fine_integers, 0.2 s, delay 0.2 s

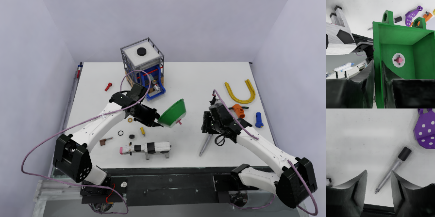R 244 -185 112, 58 13 -80, 0 -99 -15, 40. L 227 41 194, 8 -55 -83, 79 -48 39, 10. Camera -169 60 981, 52 -3 -86, -3 -100 2
24380,-18513,11220,-28486,716,-9196,3964,22727,4124,19433,22965,11551,-2466,952

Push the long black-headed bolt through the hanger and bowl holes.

25236,-21666,9102,-29817,5697,-6461,4072,26660,4615,16685,24354,10902,3349,0
